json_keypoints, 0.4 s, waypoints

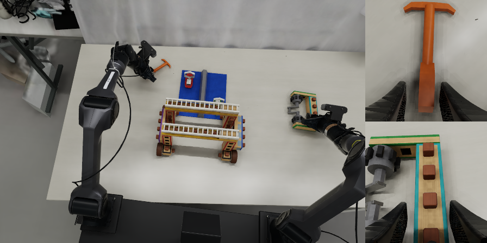R 439 -464 33, 72 7 -69, 0 -100 -9, 44. L 573 235 30, 32 -25 -92, -66 -75 -3, 35. Camera -38 35 950, 39 3 -92, 11 -99 2
{"right": {"points": [352.8, -471.8, 116.6, 438.8, -432.0, 36.5, 438.9, -495.6, 30.4]}, "left": {"points": [534.6, 264.4, 139.8, 554.3, 214.1, 29.1, 591.0, 255.6, 30.6]}}

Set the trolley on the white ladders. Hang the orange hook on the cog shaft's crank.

{"right": {"points": [357.0, -472.6, 115.5, 442.3, -454.7, 32.3, 442.4, -474.7, 30.6]}, "left": {"points": [536.5, 262.3, 139.5, 568.0, 224.1, 29.7, 581.4, 239.0, 30.2]}}
